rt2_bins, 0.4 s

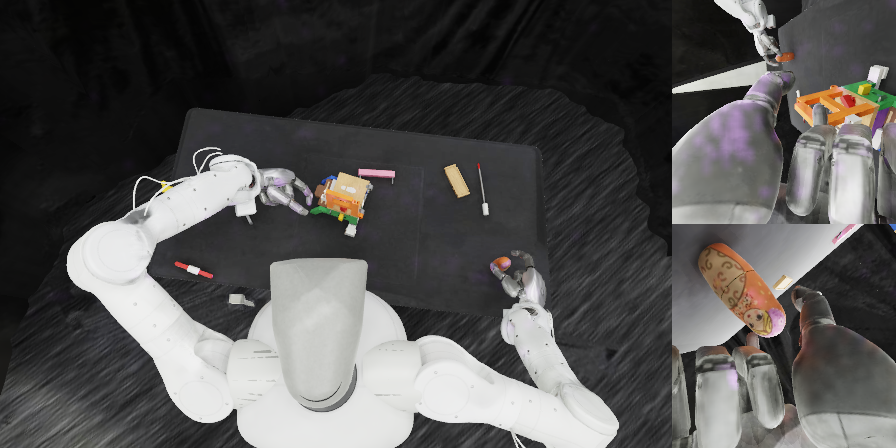R 306 -510 74, 67 40 -63, -50 87 2, 60, tips -53 -62 201, -51 -134 202, -24 -78 98, -3 -82 92, 18 -87 80. L 403 65 268, -54 -63 -56, 77 -10 -64, 36, tips -47 71 198, -46 115 198, -25 75 101, -5 78 96, 15 80 86. Camera 42 -27 1288, 30 1 -96, 2 -100 -1

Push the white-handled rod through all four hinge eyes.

0 138 129 140 128 125 130 85 128 128 128 128 128 128 128 128 128 128 128 128 128 128 128 128 128 128 128 128 128 152 128 128 128 128 128 128 128 128 128 128 128 128 128 128 128
